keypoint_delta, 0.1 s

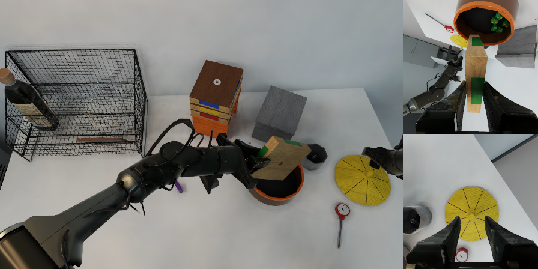R 476 680 301, 17 93 32, 89 0 -46, 40. L 131 572 270, 85 45 26, -39 22 90, 24. Camera 792, 0 87 50, 100 0 0

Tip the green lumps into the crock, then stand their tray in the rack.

R500500500504500498496500502 L502505502511496472492504515
